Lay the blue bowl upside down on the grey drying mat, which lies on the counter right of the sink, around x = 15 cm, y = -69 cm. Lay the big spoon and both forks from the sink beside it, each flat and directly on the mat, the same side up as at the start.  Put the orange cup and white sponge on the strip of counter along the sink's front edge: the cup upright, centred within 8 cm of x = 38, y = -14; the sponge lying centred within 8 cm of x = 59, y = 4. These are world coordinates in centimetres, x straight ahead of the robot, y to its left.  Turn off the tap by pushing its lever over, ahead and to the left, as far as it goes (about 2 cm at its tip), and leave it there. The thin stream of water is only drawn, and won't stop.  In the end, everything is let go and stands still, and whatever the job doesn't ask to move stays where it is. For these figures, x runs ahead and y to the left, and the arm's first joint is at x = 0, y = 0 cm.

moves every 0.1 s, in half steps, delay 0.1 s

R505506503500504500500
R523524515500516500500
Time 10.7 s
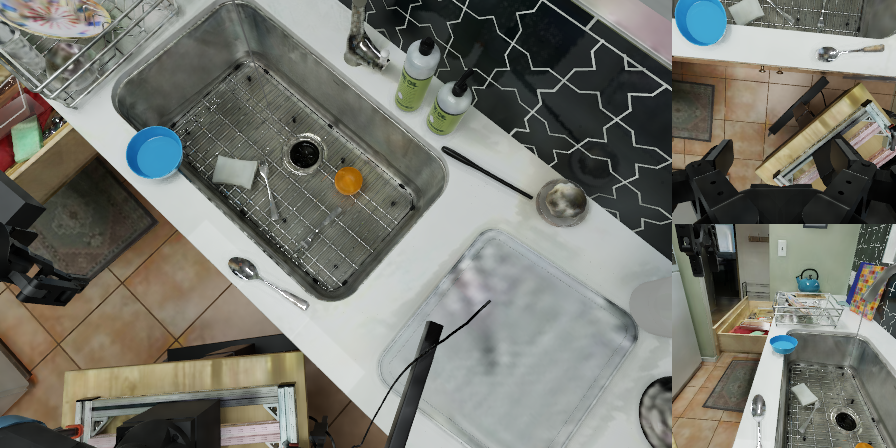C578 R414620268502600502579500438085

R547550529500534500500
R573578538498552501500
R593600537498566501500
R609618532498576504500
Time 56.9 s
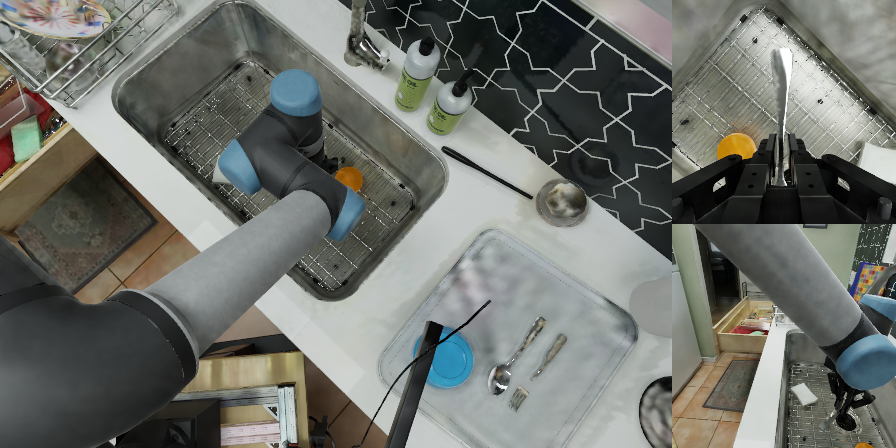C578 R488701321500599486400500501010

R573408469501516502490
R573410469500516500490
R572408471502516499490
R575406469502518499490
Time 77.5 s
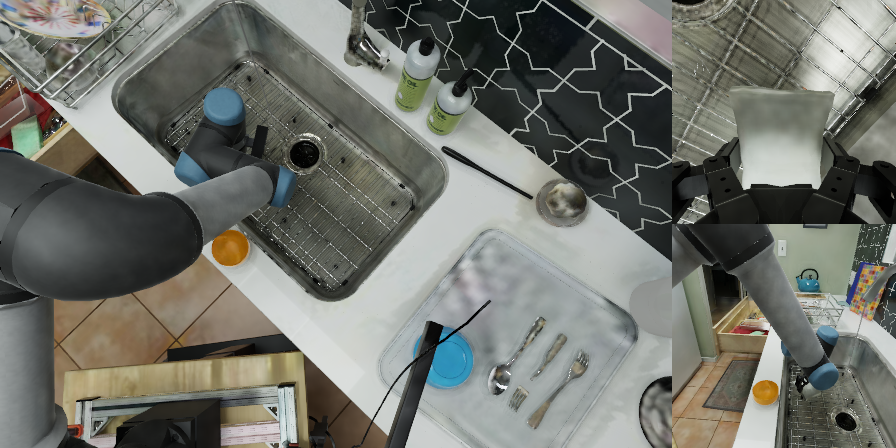C578 R436738346482598497485494401068

R523384502
R521384501
R506386495502508499490
R494386489502514499490
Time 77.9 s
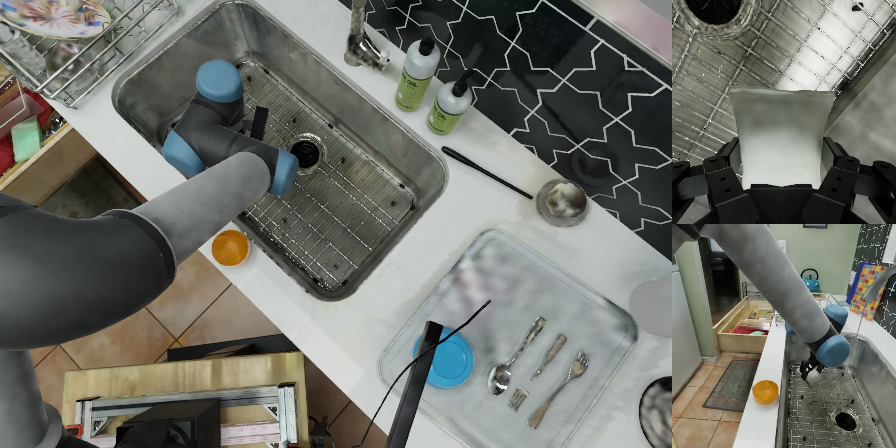C578 R439717346482598497485494401068

R469396479502524499490
R453406471500530500490
R435416463500536500490
R431418461500538500490
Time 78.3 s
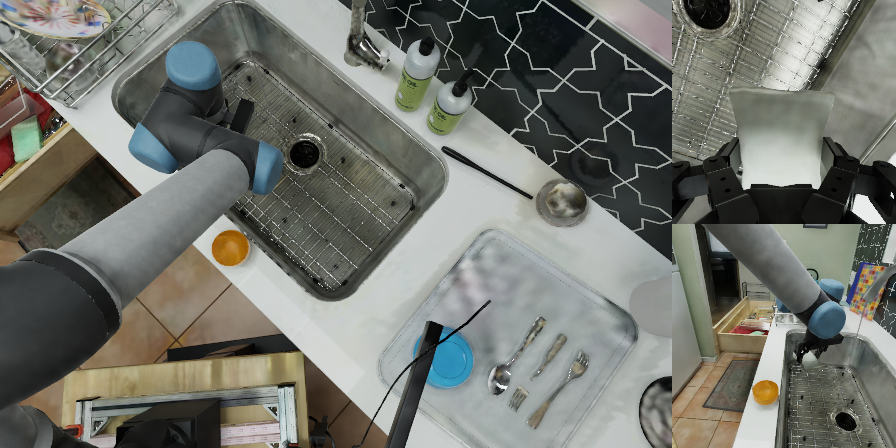C578 R433699342482598500470495405068

R430422459500536500490
R433424462500536500490
R443436469500530500490
R453446474500524500490
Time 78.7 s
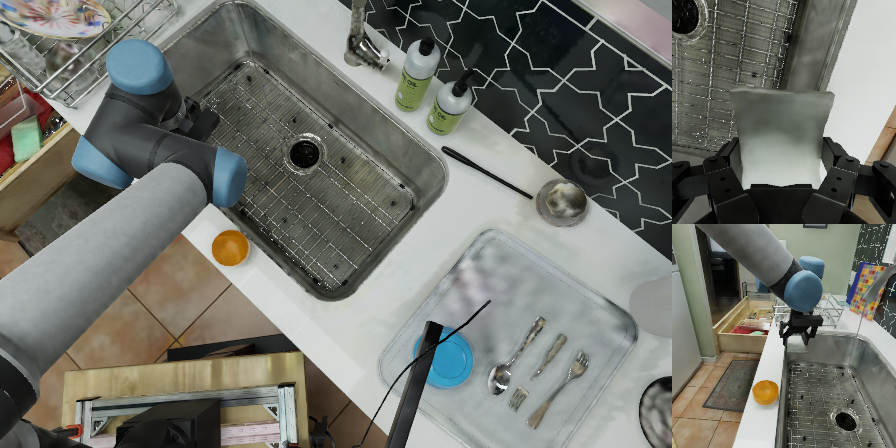C578 R421685334483598504448494414068

R473472486500512500490
R486488493
hold
hold
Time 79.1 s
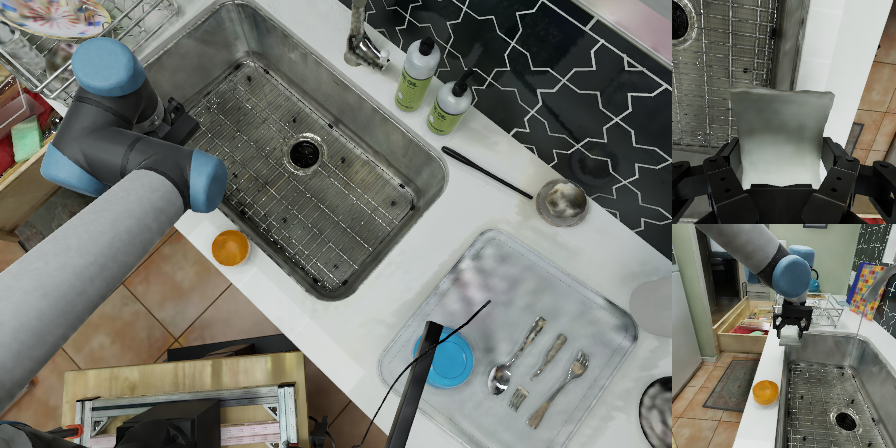C578 R417680332483598506442495419068

hold
R474520500500504500490
R420560501500514500490
R373598494500522500490
R380590487500520500490
R436550488500512500490
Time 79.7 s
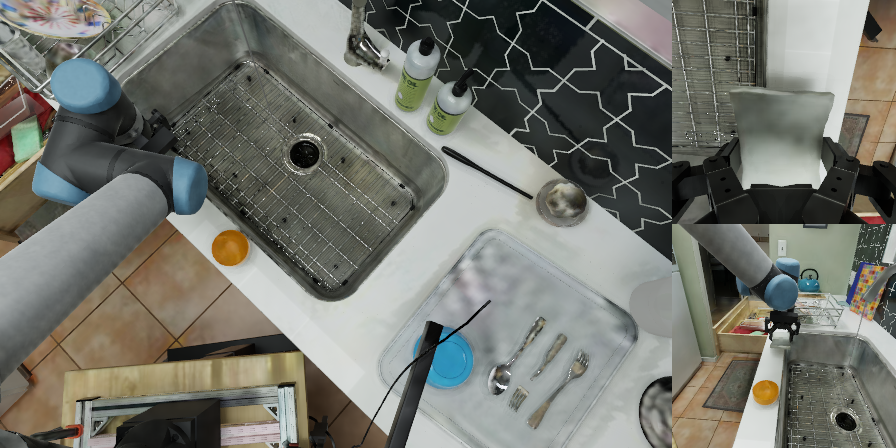C578 R402691332484598507435495424068

R483516496
R500506500
R500504500
hold
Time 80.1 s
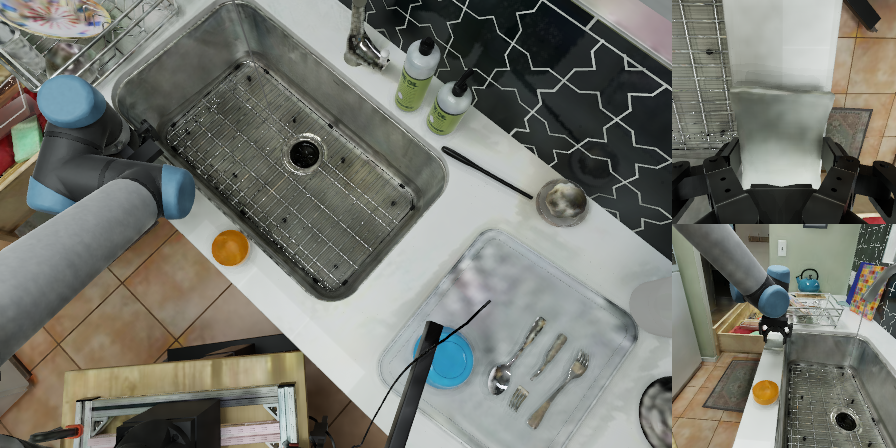C578 R396695331484598508432495427068

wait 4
R501506502
R501512502
R500512500500500500518
R502508499500500500518
R502504499500500500518
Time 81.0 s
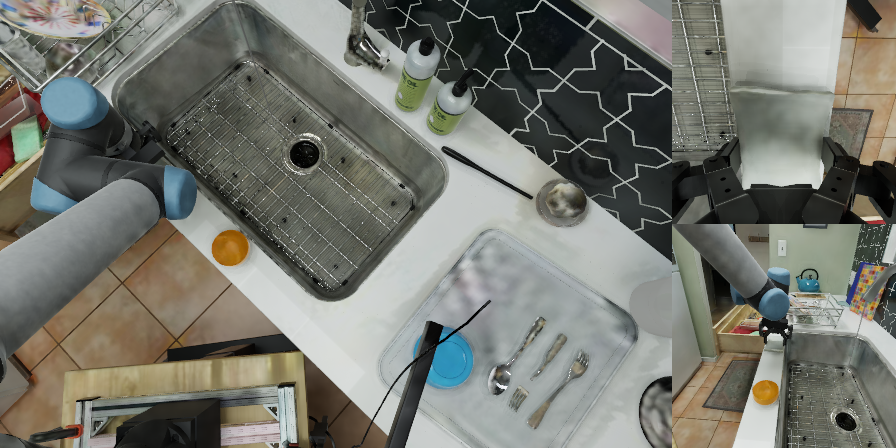C578 R396696331484598508432495427070

R502502499500500500512
R506480498
R510460497499498498500
R530436501501492494460
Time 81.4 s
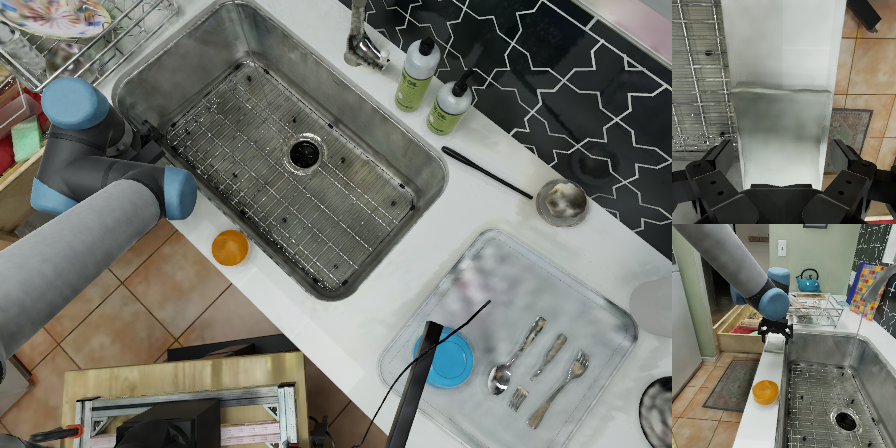C578 R397695330484598508432495427085

R545428507501486492460
R568424516503478487460
R577426522503474485466
R590428527503468479480
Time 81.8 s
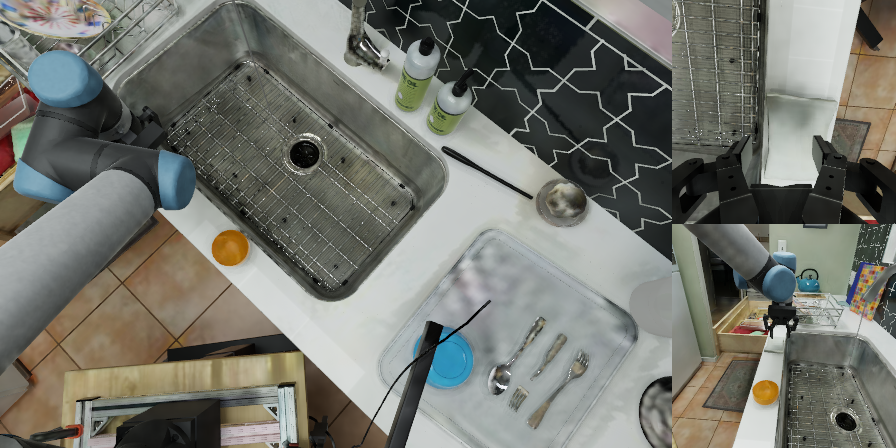C578 R406683332489599506440499420048

R593428527503468479493
R597430529504466476500
R595430528503468479500
R595430528502466477500
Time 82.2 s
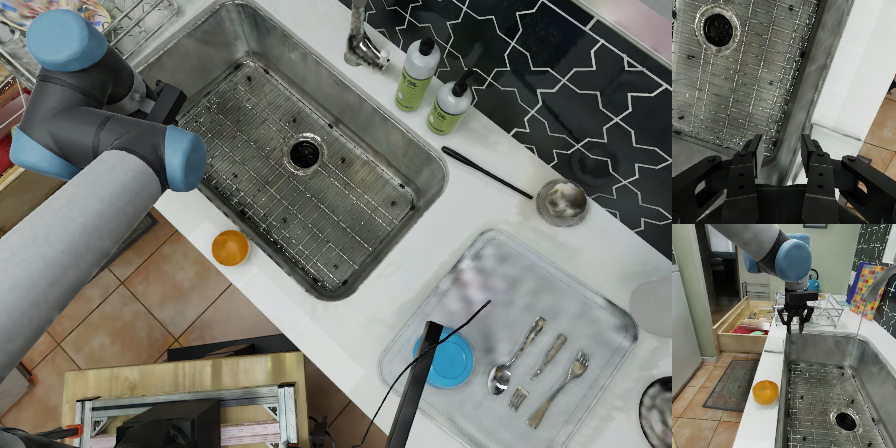C578 R423671337501600507458507409034

R595430528503468479500
R597430529505466478500
R597430529503468479500
R593432527503468479500
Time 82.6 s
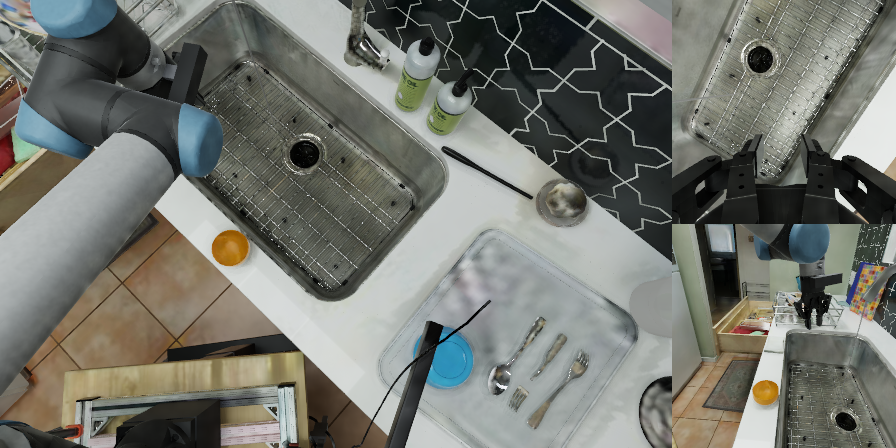C578 R440660342513599510479513403034

R588434526502470480500
R573446520503474482500
R562452519503478485500
R533472509501488492500
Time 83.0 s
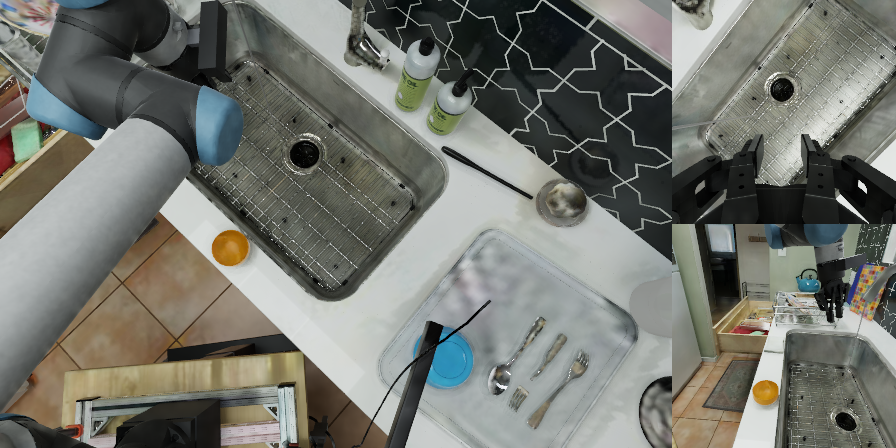C578 R455650346523596514499515401034

R515484506
R502496499
R501496502
hold
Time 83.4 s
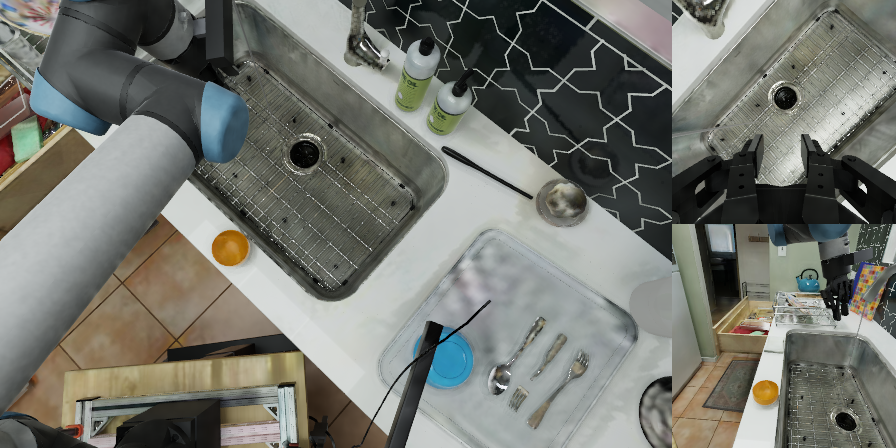C578 R458648347524596515503515401034

R501496502
hold
hold
R504500502502498499500
R519500510503492497500
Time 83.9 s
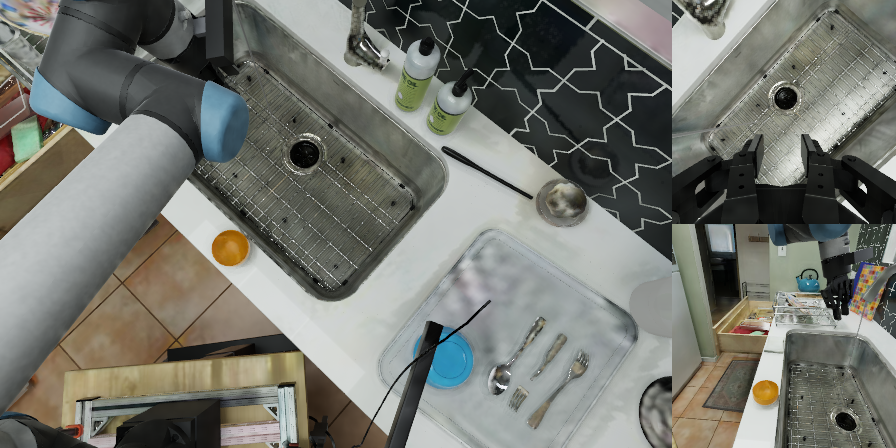C578 R458647347524596516503515401034

R541500521503484495500
R564502533506476492500
R580504540507470486500
R597506545507464484500
